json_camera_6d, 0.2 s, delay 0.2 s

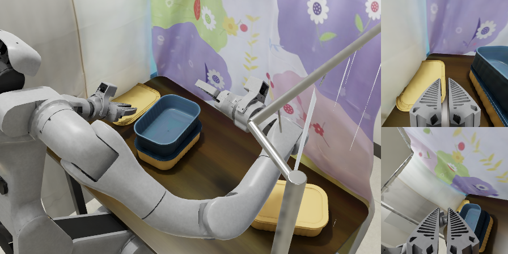R 37 -121 1405, -59 -42 69, 58 38 72, 24. L -224 -69 1791, 49 -3 87, 80 41 -44, 22. Camera 1255, 0 -72 -69
{"right": {"position": [0.037, -0.121, 1.405], "rotation": [0.563, -0.826, -0.024, 0.583, 0.376, 0.721], "gripper": 0.024}, "left": {"position": [-0.224, -0.069, 1.791], "rotation": [0.344, -0.910, -0.230, 0.800, 0.412, -0.436], "gripper": 0.022}}

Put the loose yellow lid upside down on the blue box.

{"right": {"position": [0.037, -0.122, 1.405], "rotation": [0.560, -0.828, -0.028, 0.585, 0.371, 0.721], "gripper": 0.023}, "left": {"position": [-0.221, -0.069, 1.795], "rotation": [0.349, -0.911, -0.219, 0.803, 0.411, -0.432], "gripper": 0.021}}
